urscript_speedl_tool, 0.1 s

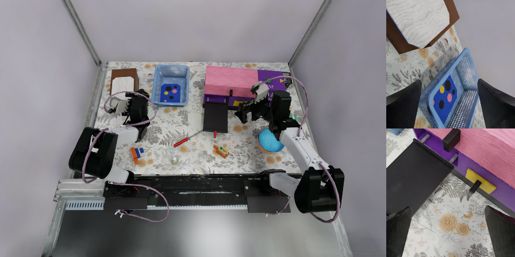R 250 770 516, -51 44 74, 83 2 56, 91. L -239 799 593, -42 23 88, 36 -85 39, 73. Camera 940, 2 88 47, 100 -2 0

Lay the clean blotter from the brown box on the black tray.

speedl(in_tool([-0.009, 0.016, -0.005, 0.60, 0.21, -0.27]), a=5) # right
rq_move(0) # right
speedl(in_tool([-0.002, -0.085, 0.016, 0.05, 0.55, -1.07]), a=5) # left
rq_move(57) # left
